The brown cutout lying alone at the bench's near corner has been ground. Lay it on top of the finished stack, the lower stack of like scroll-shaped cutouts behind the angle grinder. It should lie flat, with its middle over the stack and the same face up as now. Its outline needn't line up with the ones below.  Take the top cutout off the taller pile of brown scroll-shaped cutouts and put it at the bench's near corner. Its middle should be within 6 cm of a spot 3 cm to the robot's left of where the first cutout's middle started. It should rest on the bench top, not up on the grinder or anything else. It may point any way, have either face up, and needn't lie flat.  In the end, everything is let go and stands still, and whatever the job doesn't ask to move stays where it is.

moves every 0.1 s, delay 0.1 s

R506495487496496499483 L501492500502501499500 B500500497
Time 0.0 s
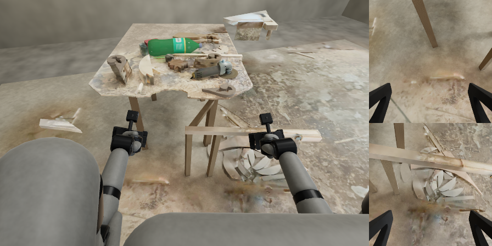C546 R590661377514565575598479500089e579608258 L444660379485566574597523499089e455608261

R507488476493491498483 L501481502504501498500
R511488471492490497491 L502479502505502498500
R512493468490490498500 L500480501504502498500
R512491468490490498500 L501482499504502497500
R512488471491491497500 L501481500504501498500
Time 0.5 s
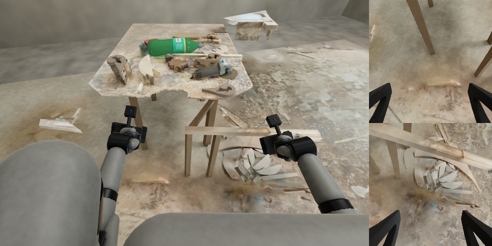C546 R595656365507574567596476516071e589606251 L445652380489561578598519498089e454609259

R511489470491490497500 L501481500504501498500
R510490468490489498500 L502480500504502497500
R512490468491490497500 L501480500504502498500
R511490469491490497500 L502481500504502498500
R509492466489490498500 L502481499504502497500
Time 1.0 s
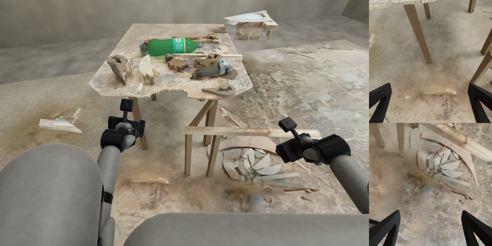C546 R602649351501582557590474535071e604597242 L446642381494555583599515497089e453609256

R510492467490491498500 L501481499504501498500
R510491468490490498500 L502481500504501498500e502502496
R509493465489490498500 L503480500504502497500
R509493466489490498500 L502480500504502497500
R507494466489490498500 L504480500504502497500
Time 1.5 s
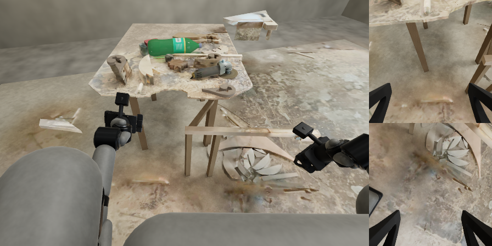C546 R610641334498591542581477554071e615584232 L446632381498549587599511496089e453610254

R508495464489490498500 L503481500504502498500
R506496465489490499500 L502481500504502498500
R505497465489489499500 L503480500504502497500
R506495465489489498500 L503479500505502497500
R507495466490490498500 L503480500504502498500
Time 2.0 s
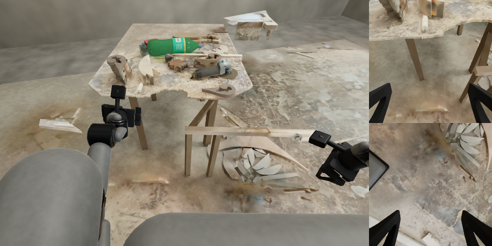C546 R616635320497596527571483568071e618577222 L447623381502543590600507494089e453610253

R506496465489490499500 L503480500504502498500
R508495465489490499500 L504479501505502497500
R509493469491492499500 L503481501504502497500
R504496481495496500500 L503488500503501498500
R503496486496496500500 L502488500
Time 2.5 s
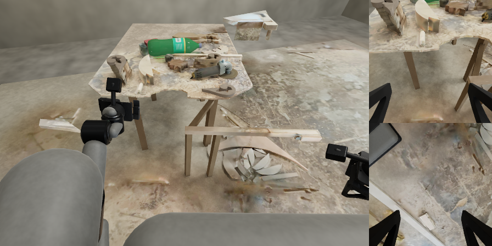C546 R622631304499599511560492580071e613579211 L447614381506536593600503492089e453610253

R502495485495494500500 L503489500502501499500
R504494486496495500500 L502488500503501499500
R503496488497497500500 L502489501503501499500
R502498490497497500500 L503491501
R501498493498497500500 L502492500
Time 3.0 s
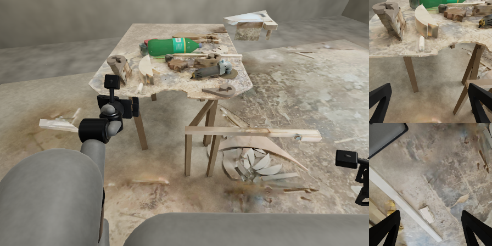C546 R624629299500600505554496584071e609582207 L448611381507535594600502492089e453610253

R500498493498497500500 L502491500502501499500
R501497493498498500500 L502491501
R500498493497498500500 L502492501
R500498494498498500500 L502492501502501499500
R499499496 L502494500
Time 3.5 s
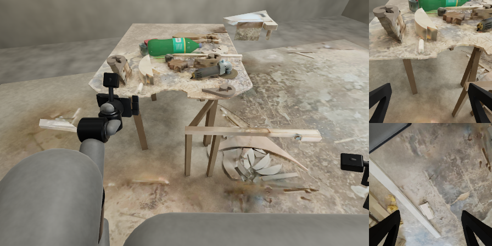C546 R626627295501600502550498586071e608583206 L448609381508533594600501491089e453610253

R497499498 L502494501
R497500499 L501497500
R497500499 L501497500
R497500499 L501496500
R497500499 L501497500
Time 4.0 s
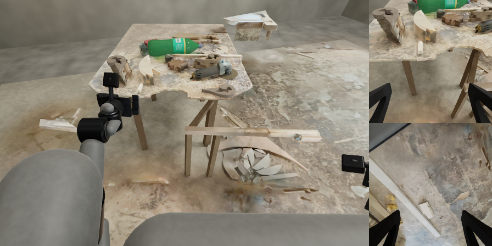C546 R626628295502600502551498586071e607583205 L448609381508532594600500491089e453610253

R497500500 L500498500
R498499500 L500498500
L500498500
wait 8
B505502501
B509504502
B514506502
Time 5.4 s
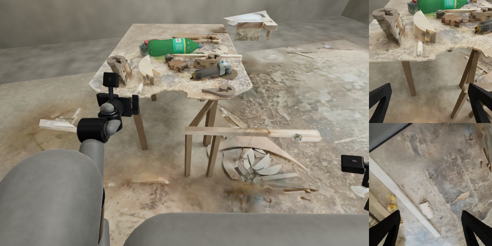C546 R626628295501600501550498587071e607583205 L448609381509532594600500491089e453610253

B516507502
B517508502
B517508502
B517508502
B517508503
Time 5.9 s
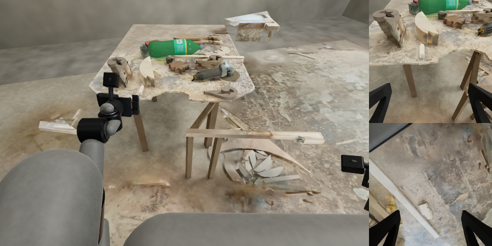C546 R626628295501600501550498587071e607583205 L448609381509532594600500491089e453610253

B517508503
B517509503
B518509503
B518509503
B518508502
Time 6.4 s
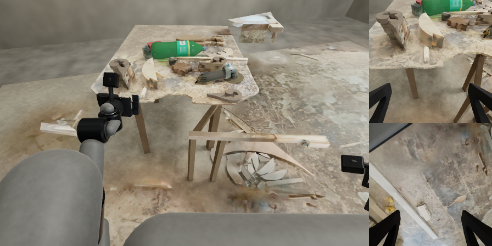C546 R626628295501600501550498587071e607583205 L448609381509532594600500491089e453610253

B517508502
B517508503
B517508503
B517508503
B517508502
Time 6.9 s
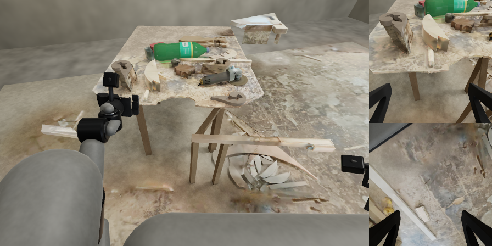C546 R626628295501600501550498587071e607583205 L448609381509532594600500491089e453610253

B517508502
B517508503
B517508503
B517509503
B518509503
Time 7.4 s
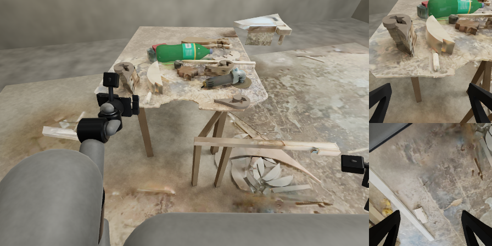C546 R626628295501600501550498587071e607583205 L448609381509532594600500491089e453610253

B518509502
B518508502
B517508503
B517508503
B517508503
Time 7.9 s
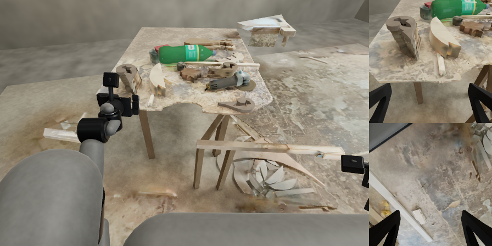C546 R626628295501600501550498587071e607583205 L448609381509532594600500491089e453610253

B517508503
B517508503
B517508502
B517508502
B517508503
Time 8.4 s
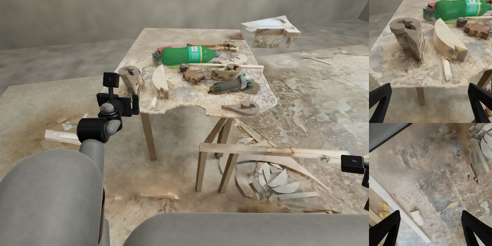C546 R626628295501600501550498587071e607583205 L448609381509532594600500491089e453610253

B517508503
B518509503
B518509503
B518509502
B517508502
